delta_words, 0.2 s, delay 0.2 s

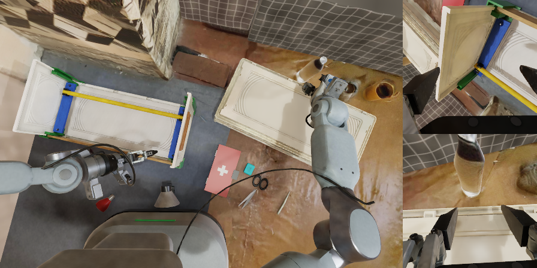R 454 926 281, 25 81 53, 91 0 -42, 59. L -210 826 1, 56 81 19, -80 59 -12, 101. Camera 1137, -2 100 9, 100 2 0

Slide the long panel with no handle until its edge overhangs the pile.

R right 10 down 37 away 19 tipaway 0 open 1 L right 0 tipaway 0 open 1
